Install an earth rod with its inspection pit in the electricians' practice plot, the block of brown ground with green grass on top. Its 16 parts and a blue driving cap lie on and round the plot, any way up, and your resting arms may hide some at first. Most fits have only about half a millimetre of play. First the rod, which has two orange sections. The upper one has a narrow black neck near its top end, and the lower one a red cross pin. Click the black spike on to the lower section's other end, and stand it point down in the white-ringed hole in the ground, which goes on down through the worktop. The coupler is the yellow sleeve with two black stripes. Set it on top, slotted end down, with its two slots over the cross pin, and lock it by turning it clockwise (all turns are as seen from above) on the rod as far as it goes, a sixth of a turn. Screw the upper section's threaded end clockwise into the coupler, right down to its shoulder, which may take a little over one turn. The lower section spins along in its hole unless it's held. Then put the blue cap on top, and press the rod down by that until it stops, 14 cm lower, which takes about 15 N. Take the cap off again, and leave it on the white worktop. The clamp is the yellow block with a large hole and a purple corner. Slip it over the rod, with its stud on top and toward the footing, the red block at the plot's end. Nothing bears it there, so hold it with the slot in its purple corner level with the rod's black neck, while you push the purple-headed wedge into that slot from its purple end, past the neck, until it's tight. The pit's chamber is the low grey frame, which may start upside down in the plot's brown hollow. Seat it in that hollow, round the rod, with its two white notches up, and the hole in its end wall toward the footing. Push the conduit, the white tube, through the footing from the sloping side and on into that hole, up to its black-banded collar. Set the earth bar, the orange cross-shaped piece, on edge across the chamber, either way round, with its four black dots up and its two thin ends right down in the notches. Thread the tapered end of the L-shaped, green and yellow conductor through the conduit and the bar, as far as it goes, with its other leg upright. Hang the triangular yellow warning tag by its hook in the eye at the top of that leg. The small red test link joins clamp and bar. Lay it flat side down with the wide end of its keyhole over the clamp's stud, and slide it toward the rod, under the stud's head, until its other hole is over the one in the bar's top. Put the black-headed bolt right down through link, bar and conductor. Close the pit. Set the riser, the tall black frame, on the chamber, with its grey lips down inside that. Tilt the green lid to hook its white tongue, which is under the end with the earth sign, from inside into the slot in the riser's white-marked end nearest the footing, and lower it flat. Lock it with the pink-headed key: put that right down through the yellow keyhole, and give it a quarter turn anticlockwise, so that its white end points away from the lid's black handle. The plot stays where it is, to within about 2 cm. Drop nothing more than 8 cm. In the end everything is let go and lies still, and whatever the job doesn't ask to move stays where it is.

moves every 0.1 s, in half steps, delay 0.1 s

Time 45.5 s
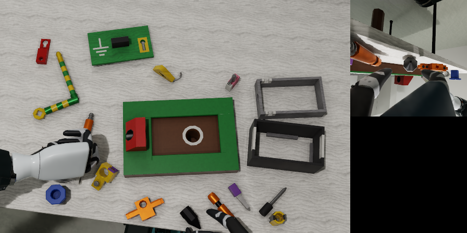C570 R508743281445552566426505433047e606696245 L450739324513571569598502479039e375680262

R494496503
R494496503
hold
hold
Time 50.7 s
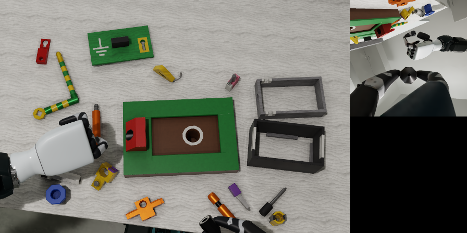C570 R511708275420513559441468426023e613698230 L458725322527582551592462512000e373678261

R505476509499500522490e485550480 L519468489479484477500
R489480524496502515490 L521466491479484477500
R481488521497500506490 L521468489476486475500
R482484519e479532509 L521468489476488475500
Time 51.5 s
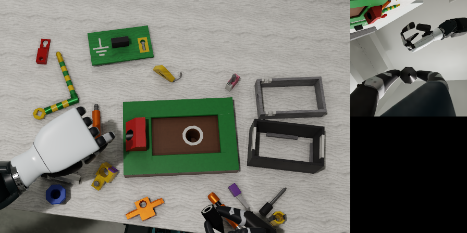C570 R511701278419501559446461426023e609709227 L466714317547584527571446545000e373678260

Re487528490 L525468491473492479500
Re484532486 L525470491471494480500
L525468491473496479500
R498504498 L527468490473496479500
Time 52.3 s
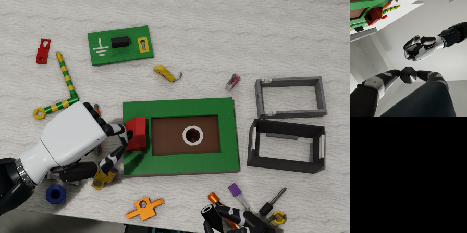C570 R511702279419502559445461426023e607712226 L476703311569572496552455572000e375679263

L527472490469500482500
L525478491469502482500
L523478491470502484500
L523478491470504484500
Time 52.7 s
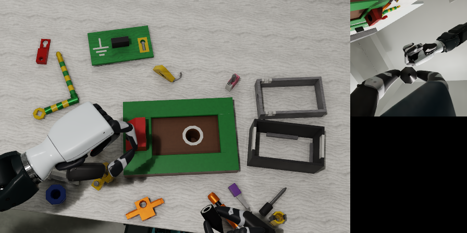C570 R511702278419502559445460426023e606715225 L481699307577560479548466581000e377682265

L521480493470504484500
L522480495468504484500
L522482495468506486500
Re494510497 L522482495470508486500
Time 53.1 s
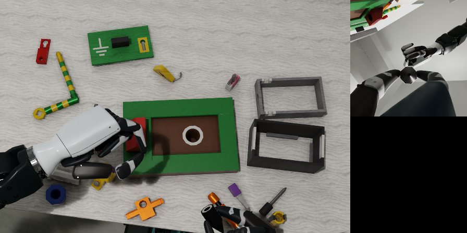C570 R511702279419502559445461426023e606715224 L486696305582544464548481586000e379683267

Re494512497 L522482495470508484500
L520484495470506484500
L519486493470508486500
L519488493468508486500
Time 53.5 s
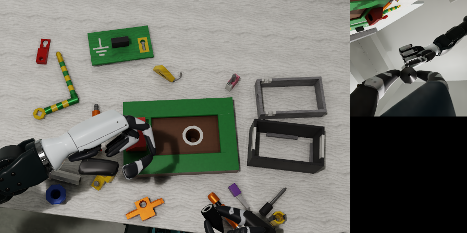C570 R511702279419502559445461426023e605716224 L490692302584525451551495586000e382685269

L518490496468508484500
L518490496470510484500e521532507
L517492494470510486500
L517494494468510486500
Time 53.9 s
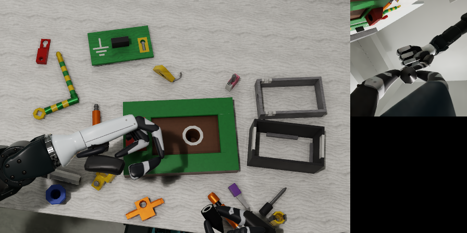C570 R511702279419502559445461426023e605716224 L494689300581504442558508581000e386689271

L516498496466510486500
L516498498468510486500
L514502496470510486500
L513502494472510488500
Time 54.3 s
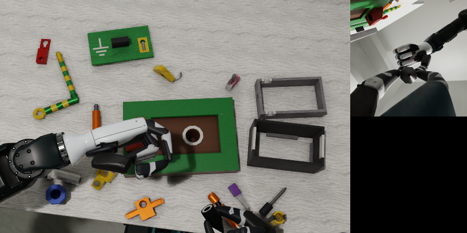C570 R511702279419502559445461426023e605717224 L497687298576482438565520573000e390694273

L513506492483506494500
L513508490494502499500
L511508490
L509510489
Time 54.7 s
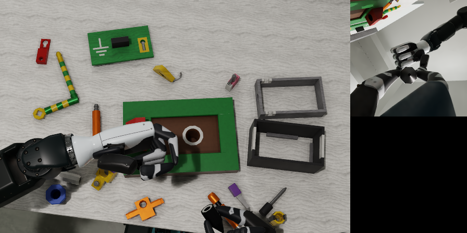C570 R511702279419502559445461426023e605717224 L499687297573473437569523569000e392697273

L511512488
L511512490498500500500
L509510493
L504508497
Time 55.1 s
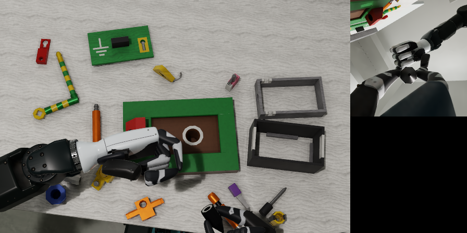C570 R511702279419502559445461426023e605717224 L501688295572471437569524568000e393698273

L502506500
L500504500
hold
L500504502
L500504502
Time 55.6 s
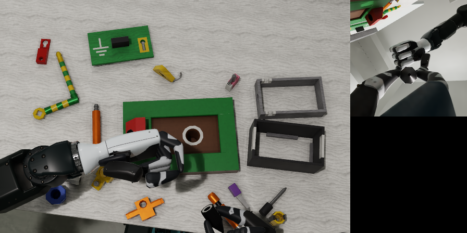C570 R511702279419502559445461426023e605717224 L501689294572471437569524568000e393699273

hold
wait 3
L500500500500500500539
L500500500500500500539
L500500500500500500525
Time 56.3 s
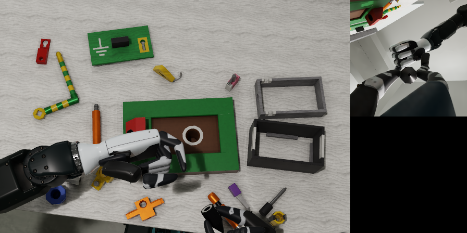C570 R511702279419502559445461426023e605717224 L501689294572471437569524568021e393699273

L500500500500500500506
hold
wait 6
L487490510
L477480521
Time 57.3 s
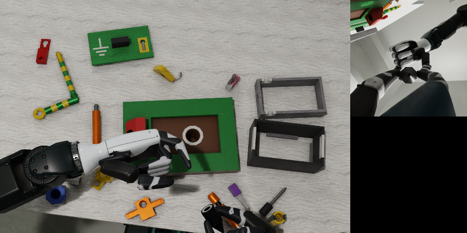C570 R511702279419502559445461426023e605717224 L501689294572471437569524568033e393699273

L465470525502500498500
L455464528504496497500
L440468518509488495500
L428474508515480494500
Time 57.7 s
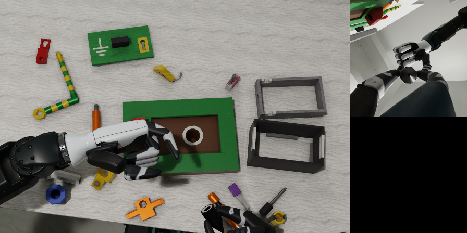C570 R511702279419502559445461426023e605717224 L494685298573472438568523570033e389696271

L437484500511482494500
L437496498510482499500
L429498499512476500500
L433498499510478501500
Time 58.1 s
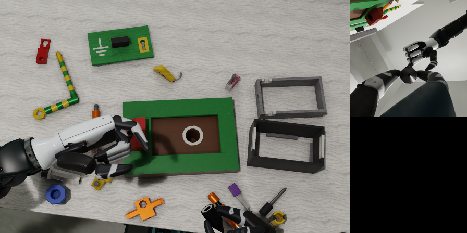C570 R511702279419502559445461426023e605717224 L483682299580475446559514580033e380693263

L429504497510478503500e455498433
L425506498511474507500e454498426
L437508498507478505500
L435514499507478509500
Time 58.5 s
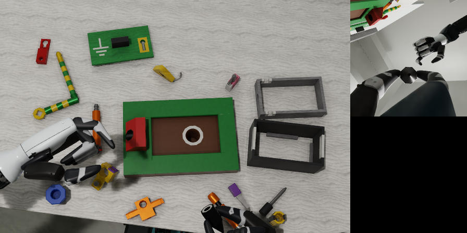C570 R511702279419502559445461426023e605717224 L470682300588481458545509589033e371691251

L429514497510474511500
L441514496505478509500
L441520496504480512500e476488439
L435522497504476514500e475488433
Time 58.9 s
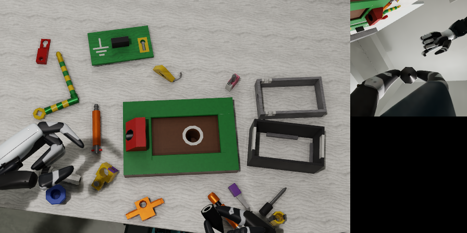C570 R511702279419502559445461426023e605717224 L458685301595489471529506595033e364686240

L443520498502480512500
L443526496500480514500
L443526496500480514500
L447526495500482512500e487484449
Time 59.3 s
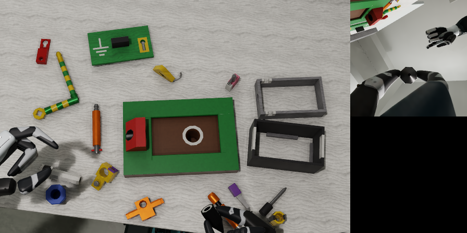C570 R511702279419502559445461426023e605717224 L447689301599497486514505599033e360683230

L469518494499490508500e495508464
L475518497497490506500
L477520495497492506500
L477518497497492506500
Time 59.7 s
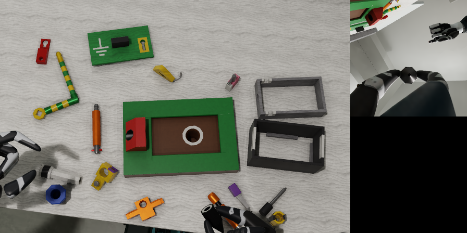C570 R511702279419502559445461426023e605717224 L440692301600503494505506600033e359681223

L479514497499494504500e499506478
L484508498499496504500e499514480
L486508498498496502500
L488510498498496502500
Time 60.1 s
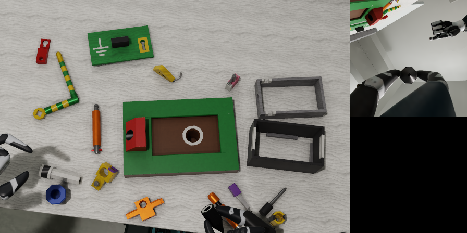C570 R511702279419502559445461426023e605717224 L436695301600507499500507600033e358681220

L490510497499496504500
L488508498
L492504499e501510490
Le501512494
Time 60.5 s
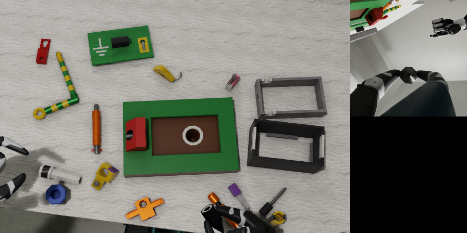C570 R511702279419502559445461426023e605717224 L434697301600509501498508600033e358681218

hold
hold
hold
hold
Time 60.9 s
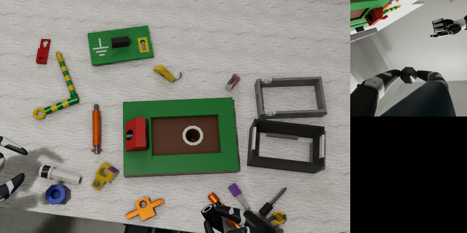C570 R511702279419502559445461426023e605717224 L434696301600509501498508600033e358682218

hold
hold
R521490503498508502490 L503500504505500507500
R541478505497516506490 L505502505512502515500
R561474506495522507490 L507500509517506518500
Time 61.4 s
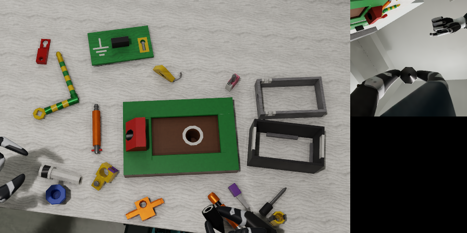C570 R512700278420501560445460427023e606716222 L434697301599513501498506600033e358682218

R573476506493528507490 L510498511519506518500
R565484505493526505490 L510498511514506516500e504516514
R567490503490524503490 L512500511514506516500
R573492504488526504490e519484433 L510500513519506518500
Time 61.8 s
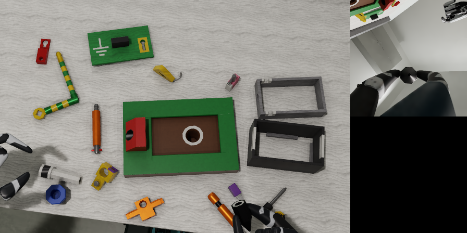C570 R524695280431499572436454438023e611712213 L435699302597526499503495600033e359684220

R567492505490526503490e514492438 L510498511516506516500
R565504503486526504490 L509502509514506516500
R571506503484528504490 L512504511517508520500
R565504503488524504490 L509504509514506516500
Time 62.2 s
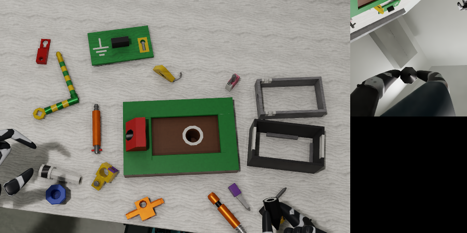C570 R536692281444502583429448452023e614710202 L436700305592539499508484598033e360685223

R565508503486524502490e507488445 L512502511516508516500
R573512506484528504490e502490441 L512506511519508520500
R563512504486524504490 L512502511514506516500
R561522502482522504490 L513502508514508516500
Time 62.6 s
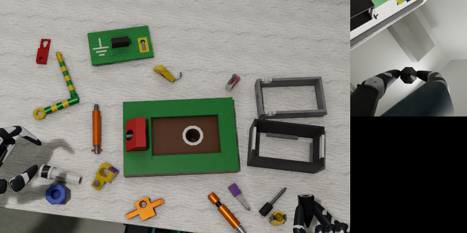C570 R549692283458506590424443468023e615706193 L437701307586552500515475596033e360686226

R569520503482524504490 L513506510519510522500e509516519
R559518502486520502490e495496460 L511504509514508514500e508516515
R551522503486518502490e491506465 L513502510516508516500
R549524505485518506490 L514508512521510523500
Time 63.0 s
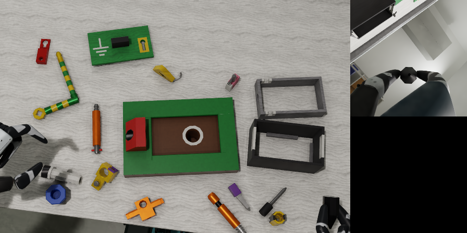C570 R559693283469513594422440483023e616703186 L439703309578563503523467592033e361688229

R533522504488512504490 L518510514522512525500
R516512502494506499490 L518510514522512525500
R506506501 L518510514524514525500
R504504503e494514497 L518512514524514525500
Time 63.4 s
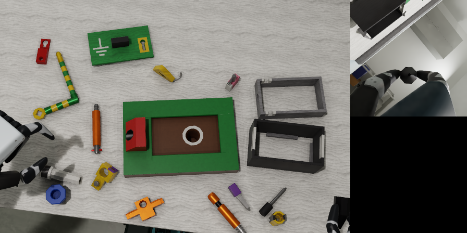C570 R563696284474518595423437491023e615703183 L440706312565576509537459584034e363689234

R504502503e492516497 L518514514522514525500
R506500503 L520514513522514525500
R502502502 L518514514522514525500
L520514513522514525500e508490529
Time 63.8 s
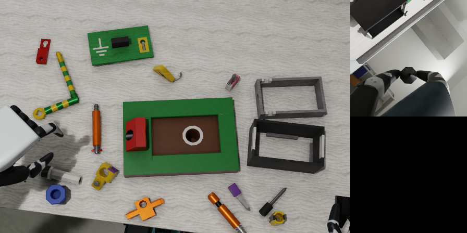C570 R564696284475519595422438491023e615704182 L442710315550585517552455573034e365691238

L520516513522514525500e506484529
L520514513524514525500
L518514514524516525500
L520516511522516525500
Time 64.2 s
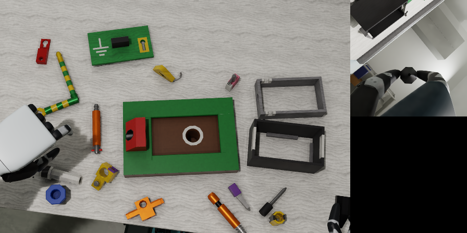C570 R564696284475519595422437492023e615705182 L445714318533590527567457561034e366690244

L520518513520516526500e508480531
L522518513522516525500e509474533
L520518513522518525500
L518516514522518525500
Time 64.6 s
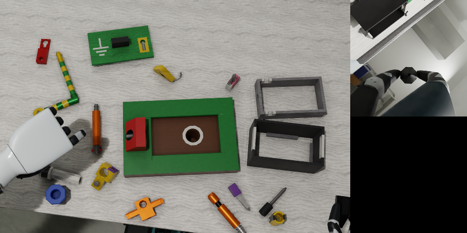C570 R564696284475519595422437492023e615705182 L447719321519590538580463547034e369688249

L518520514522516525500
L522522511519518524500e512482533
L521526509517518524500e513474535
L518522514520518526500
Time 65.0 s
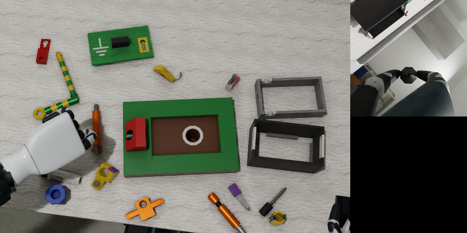C570 R564696284475519595422438492023e615705182 L450724323507586550591473533034e371688254

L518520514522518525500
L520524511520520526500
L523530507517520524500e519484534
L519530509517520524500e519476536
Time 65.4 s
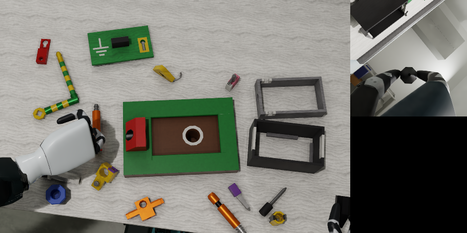C570 R564696284475519595422438492023e615705182 L452729327497578563597488519034e374686259

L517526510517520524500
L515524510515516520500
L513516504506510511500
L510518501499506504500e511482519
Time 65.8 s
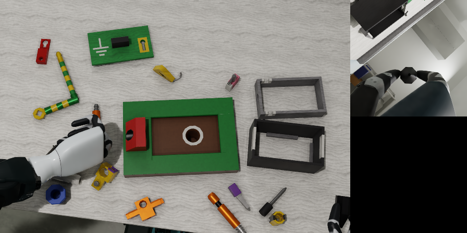C570 R564696284475519595422438492023e615705182 L454734329493569572600501508034e377684263

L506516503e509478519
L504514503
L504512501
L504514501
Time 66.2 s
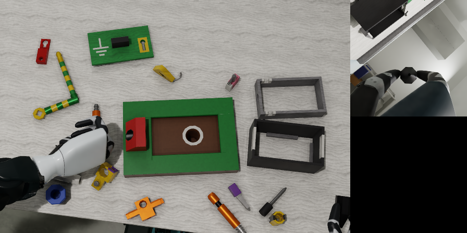C570 R564696284475519595422438492023e615705182 L454737330493569572600503507034e378683266

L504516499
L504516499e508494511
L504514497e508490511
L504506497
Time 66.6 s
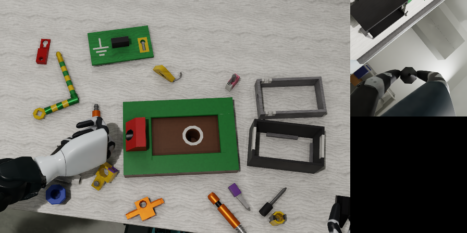C570 R564696284475519595422438492023e615705182 L454740330493569572600503507034e379683267

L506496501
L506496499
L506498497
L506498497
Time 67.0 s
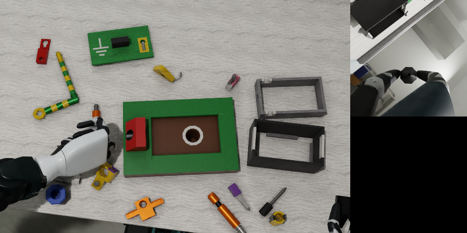C570 R564696284475519595422438492023e615705182 L454740330493569572600503507034e380682267

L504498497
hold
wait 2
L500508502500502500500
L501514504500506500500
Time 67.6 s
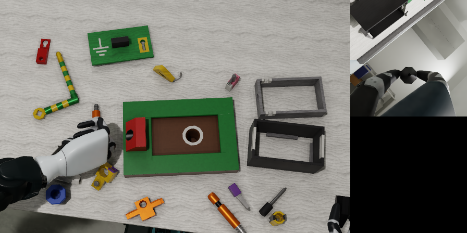C570 R564696284475519595422438492023e615705182 L455740330494569572600503506034e380682268

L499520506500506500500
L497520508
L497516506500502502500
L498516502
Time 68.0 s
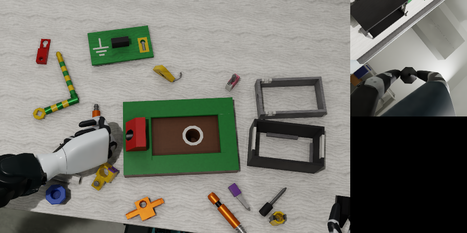C570 R564696284475519595422438492023e615705182 L455742331497570572600502503034e381684268

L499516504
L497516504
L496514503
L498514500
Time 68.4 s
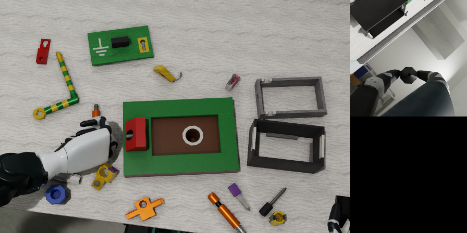C570 R564696284475519595422438492023e615705182 L455745332497570572600502503034e382685269

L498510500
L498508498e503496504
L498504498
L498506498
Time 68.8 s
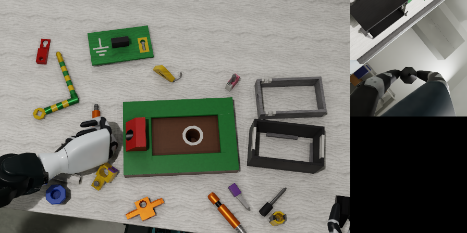C570 R564696284475519595422438492023e615705182 L456745332497569572600501502034e382685269

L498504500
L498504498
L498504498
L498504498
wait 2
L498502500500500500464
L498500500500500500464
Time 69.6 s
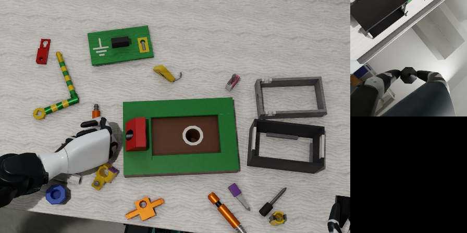C570 R564696284475519595422438492023e615705182 L455746332497569572600502502025e382685269

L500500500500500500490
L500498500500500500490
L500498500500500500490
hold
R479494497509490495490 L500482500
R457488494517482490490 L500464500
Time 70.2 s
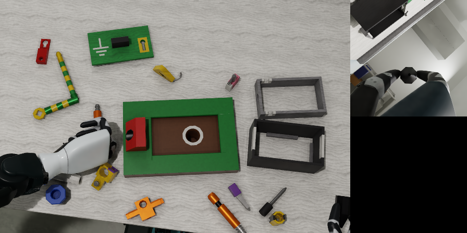C570 R564696284475518595422438491023e615705183 L455746332497569572600502502016e382684269

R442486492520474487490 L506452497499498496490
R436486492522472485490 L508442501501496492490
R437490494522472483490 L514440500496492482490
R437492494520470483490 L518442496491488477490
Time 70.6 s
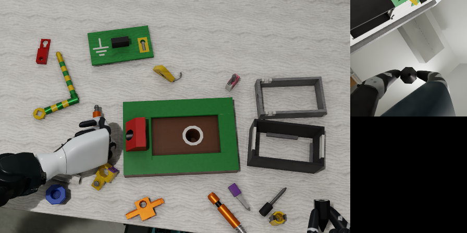C570 R553695282461510592419449471023e614708188 L456740330498573569600500504017e380681269

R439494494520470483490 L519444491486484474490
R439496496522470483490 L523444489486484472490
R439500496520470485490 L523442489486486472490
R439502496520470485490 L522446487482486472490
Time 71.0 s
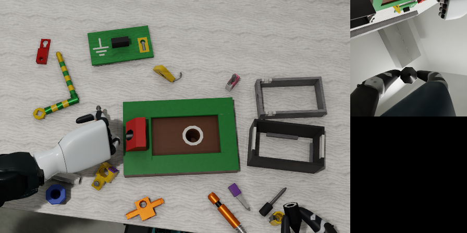C570 R542697280445505583421464450023e613711197 L460732327504580559598484515017e379679267

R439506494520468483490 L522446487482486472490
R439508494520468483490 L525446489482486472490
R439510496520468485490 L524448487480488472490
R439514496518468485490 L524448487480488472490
